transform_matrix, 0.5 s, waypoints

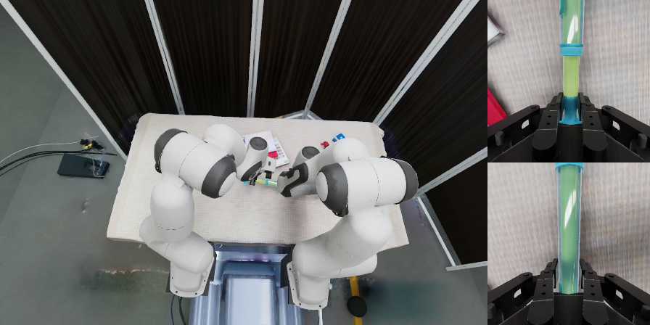R 362 -185 43, 0 0 -100, -99 12 0, 25. L 384 14 42, 0 1 -100, -99 11 0, 19. Camera -145 36 1195, 47 3 -88, 9 -100 2
right matrix: -0.115 -0.993 -0.002 0.362 -0.993 0.115 0.003 -0.185 -0.002 0.002 -1.000 0.043; gripper: 0.025
left matrix: -0.107 -0.994 0.000 0.384 -0.994 0.107 0.009 0.014 -0.009 0.001 -1.000 0.042; gripper: 0.019

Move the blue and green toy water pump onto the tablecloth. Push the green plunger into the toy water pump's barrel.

right matrix: -0.105 -0.995 0.000 0.353 -0.995 0.105 -0.001 -0.046 0.001 0.000 -1.000 0.043; gripper: 0.000
left matrix: -0.106 -0.994 -0.002 0.374 -0.994 0.106 0.000 0.151 0.000 0.002 -1.000 0.043; gripper: 0.000
